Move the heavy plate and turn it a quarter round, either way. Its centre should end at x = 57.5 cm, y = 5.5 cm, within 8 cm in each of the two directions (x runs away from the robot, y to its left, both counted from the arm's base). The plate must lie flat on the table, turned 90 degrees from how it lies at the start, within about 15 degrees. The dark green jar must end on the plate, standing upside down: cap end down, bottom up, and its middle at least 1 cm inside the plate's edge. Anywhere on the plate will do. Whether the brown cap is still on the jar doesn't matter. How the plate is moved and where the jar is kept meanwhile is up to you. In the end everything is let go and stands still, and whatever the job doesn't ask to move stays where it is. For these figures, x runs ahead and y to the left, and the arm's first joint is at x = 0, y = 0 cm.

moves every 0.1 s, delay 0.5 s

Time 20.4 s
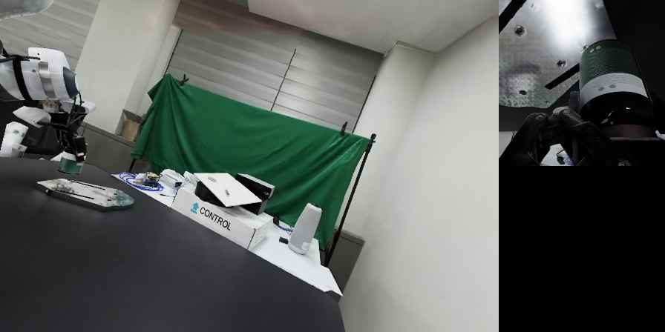C502 R355565439522589540409504542065e374450317

R497519533502516503490
R497524530501509504490
R498526528501504504490
R496533521501501504490
R493536514500499505490
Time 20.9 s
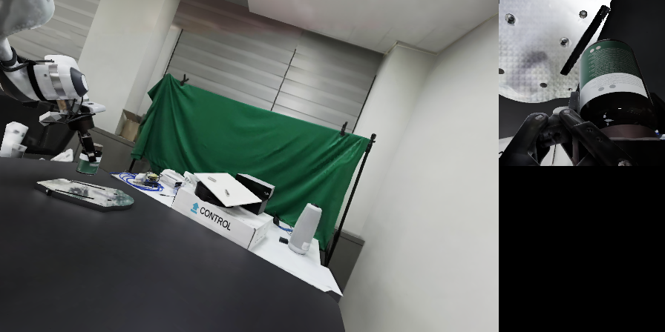C502 R362564449537587532430503571065e372462322

R490534508499499505490
R488532504499498505490
R488530502499498505490
R488528501499498505490
R489528500499499505490
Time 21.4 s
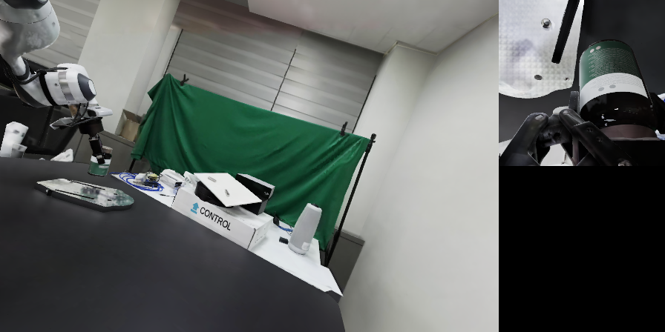C502 R366566457541586530439502579065e374477327

R489525501499499505490
R491525500499499506490
R492525499499499506490
R492524498499499506490
R492523497499499506490
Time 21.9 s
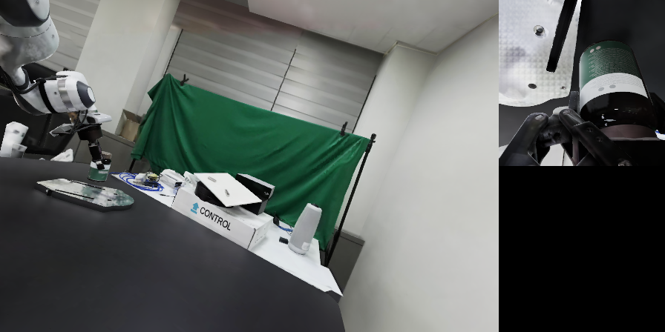C502 R366571458542586530439503579065e375483329

R491522497499499506490
R491521497499498506490
R491520497499498506490
R490520497499498506490
R491519497499499505490
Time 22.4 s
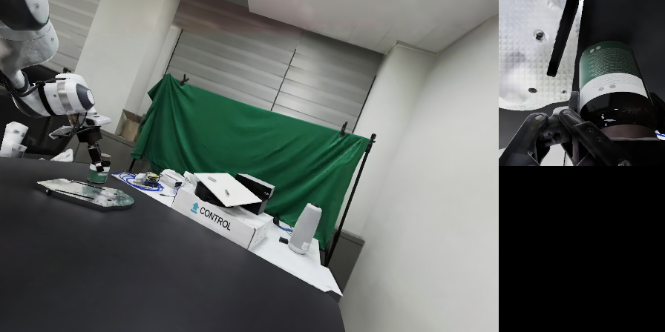C502 R367573458542586529439503579065e375485329

R491518497499499505490
R492516497499499504490
R493512498499498503490
R496507499
R498502500
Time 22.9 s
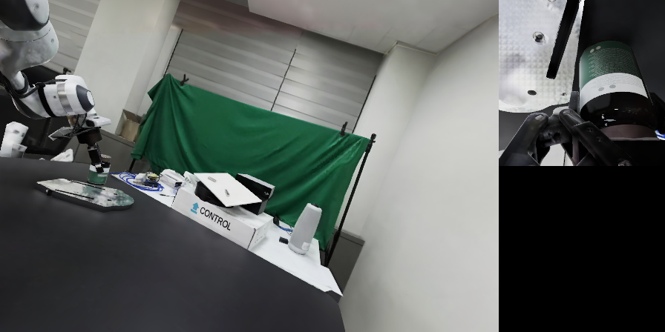C502 R366574458541586530439502579065e375485329

hold
hold
hold
R500500499
R500500498
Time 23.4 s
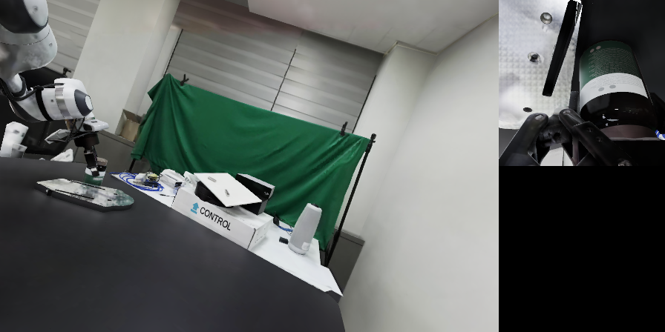C502 R364578457538588530438500579065e375486329

R501501495
R502502491
R504503484
R506503477
R507504468498501500490
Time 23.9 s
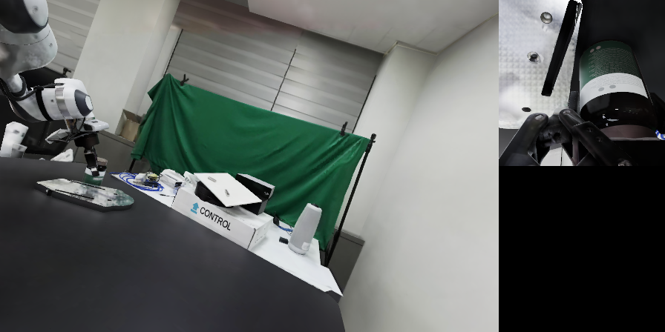C502 R364578457537588530438500578065e375485329

R507504461497502500490
R508504455497502500490
R510504451496502500490
R514504445495503500490
R518504441495504499490
R521504439495502498490
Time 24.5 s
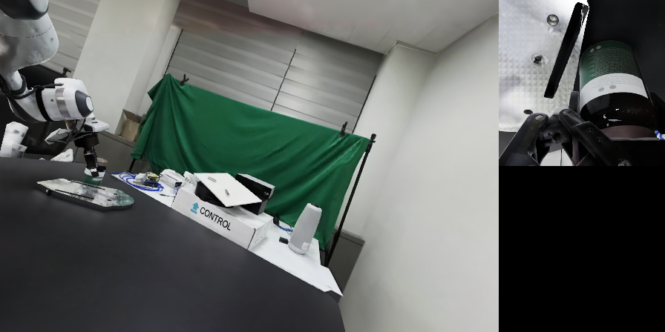C502 R365578455535589531436498577065e374479328

R523504438496501498490
R526504438496496497490
R528503439497492497490
R532503439496488497490
R534503438495485497490
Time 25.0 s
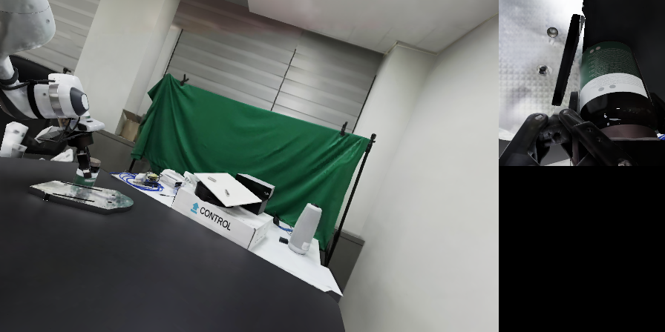C502 R365579445530590530435496576065e372466324

R537502437495483497490
R539502438495481497490
R542501439495480497490
R543501441495480497490
R545500444495480498490
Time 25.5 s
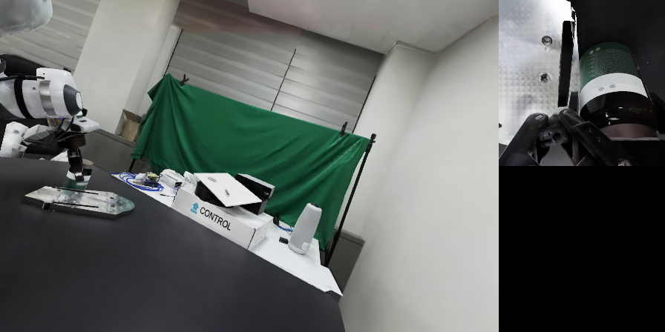C502 R369579432526591533428495569065e373452318

R546500447495480498490
R547499450495480498490
R547499453496480498490
R546498457496480498490
R542498461497481498490
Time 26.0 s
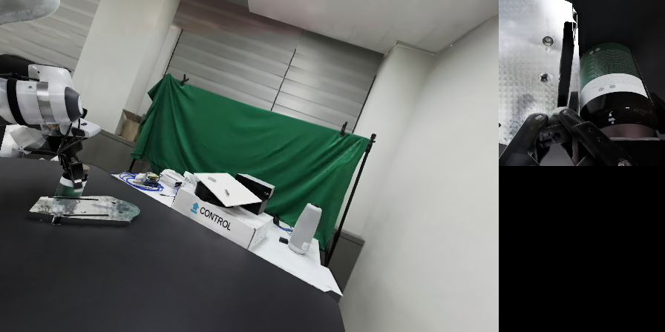C502 R378579416517591537413496549065e378442314

R535498468497485498490
R530498472497487498490
R524498477497488498490
R521498480498489498490
R520497482498491498490
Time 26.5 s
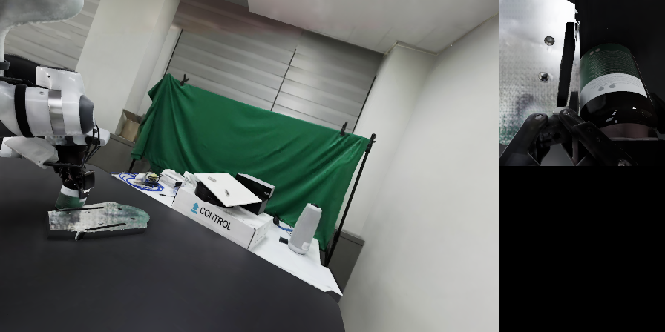C502 R392579404508592539403498524065e389435313

R519497483498493498490
R517497485498494498490
R516497485498494499490
R516497485498494499490
R518497485498494499490
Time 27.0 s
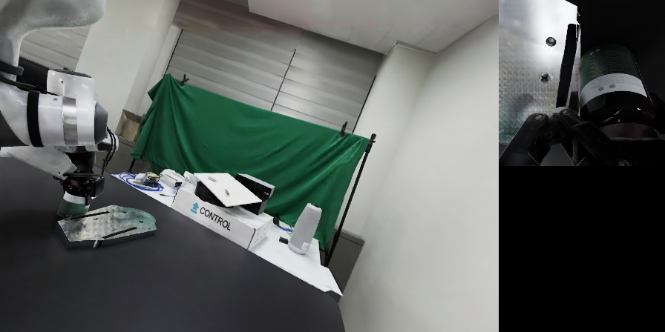C502 R399579397502592540400499508065e397433313

R517497486498496498490
R515497488498498498490
R512498489498499498490
R509497490
R509497491
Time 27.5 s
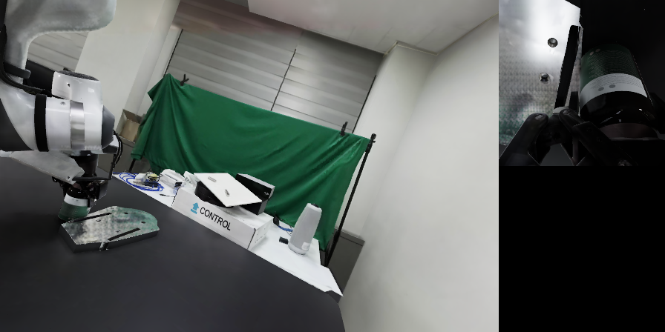C502 R402579395498592539400498500065e401433313

R509497491
R509497492
R508497494
R505497497
R502498500
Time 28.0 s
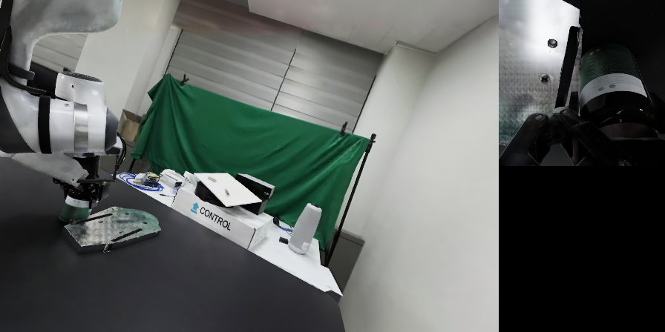C502 R404579394497592539400498497065e403432313

R499498502
R498498503
R497499504
R498499504
R497499503
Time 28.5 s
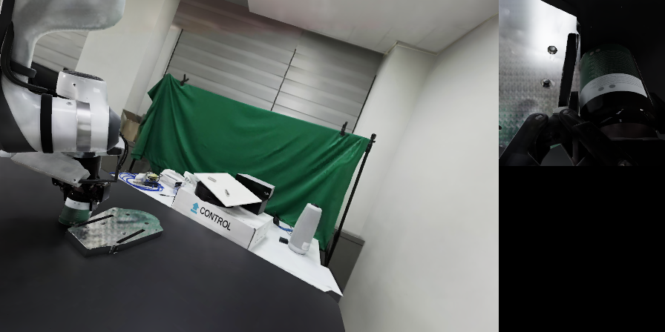C502 R406579391499593537400500497065e405431312

R498499503
R498500503
R498500503
R498501502
R498501502
R496496502
R495490502
R495484501498505500490
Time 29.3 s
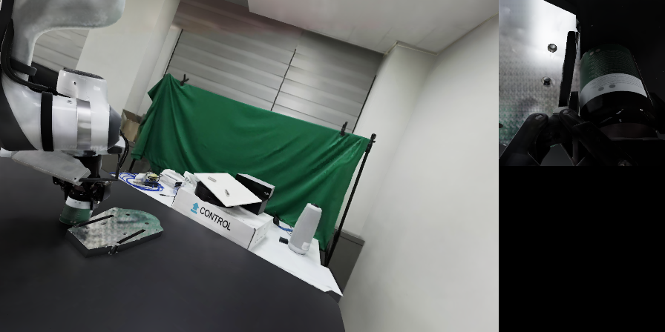C502 R406578391499593537400500497065e405430311

R495479500495509501490
R500480500492515501490
R506482501491519502490
R511487502489523503490
R508493502488524504490
R505497502487523506490
R503499503488522507490
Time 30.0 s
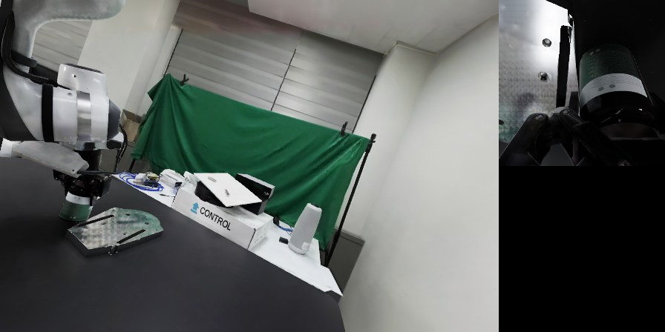C502 R405575392502594534400501502065e408428309

R503500504488522508490
R504501505488522508490
R504502506487522510490
R503504508487522511490
R502506510488522513490
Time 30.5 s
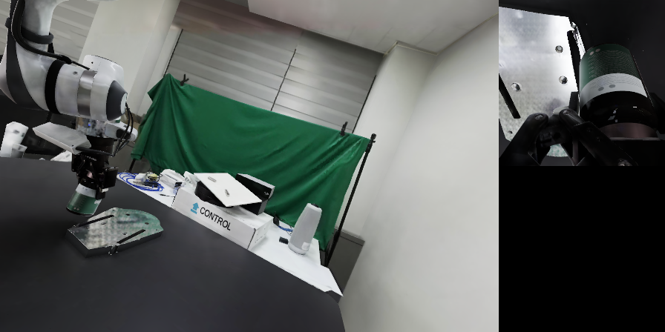C502 R410569392508598519405502531065e416424303

R501509511488522514490
R501510511489522515490
R501511512489522516490
R501511513489522517490
R501510513489523518490
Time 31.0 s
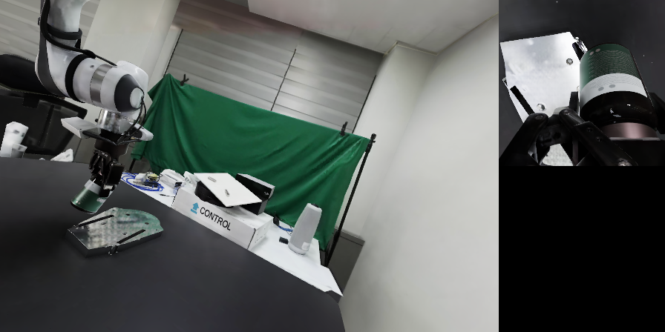C502 R414566392504600501418503557065e419424303

R501511514489523519490
R501511514490523520490
R501512515491522521490
R501512516491521522490
R502513516492521524490
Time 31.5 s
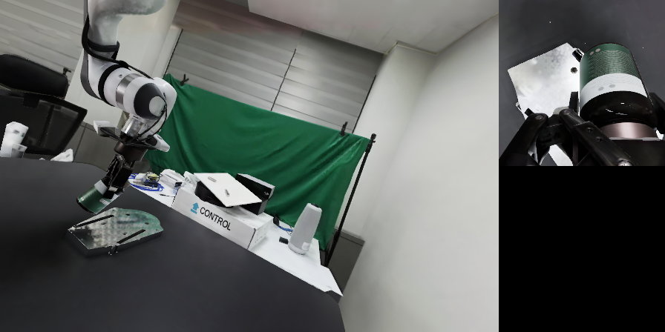C502 R418566393489599487435502576065e425428307

R502513517492520525490
R504514518493519526490
R505514518494518527490
R505515520496517528490
R506516520497515529490
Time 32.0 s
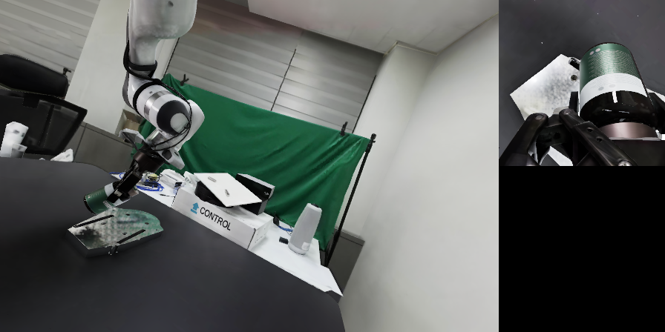C502 R422567394465592481456502590065e434435310

R507517521498513531490
R507517521498512531490
R504514521500510525490
R503514521501508523490
R501512520501507521490
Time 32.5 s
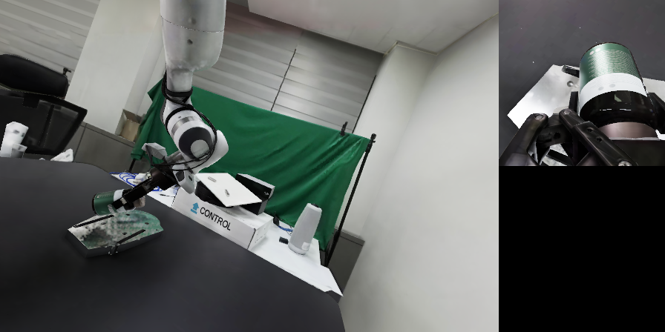C502 R427570396439577482476504597064e446447313

R500509518501506520490
R500508517502505517490
R500509516502505515490
R499509515502505514490
R499510514502505514490
